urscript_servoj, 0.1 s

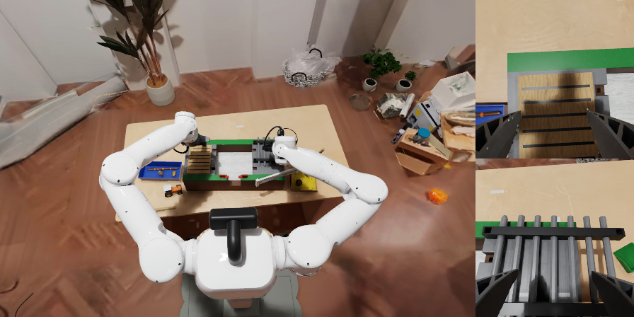R joints -6 -33 -2 -108 132 25 -63, 519 -200 196, 58 -3 -82, -5 -100 -1, 72. L joints -21 -56 36 -80 -154 42 41, 554 174 199, 31 -3 -95, -9 -100 0, 59. Camera -173 -20 1273, 52 0 -86, -4 -100 -2
servoj([-0.0991, -0.5805, -0.0350, -1.8826, 2.3029, 0.4278, -1.0985]) # right
rq_move(36) # right
servoj([-0.3741, -0.9699, 0.6235, -1.4040, -2.6889, 0.7258, 0.7183]) # left
rq_move(74) # left

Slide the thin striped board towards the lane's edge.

rq_move(32) # right
servoj([-0.3696, -0.9903, 0.6225, -1.3864, -2.7139, 0.7144, 0.7347]) # left
rq_move(72) # left
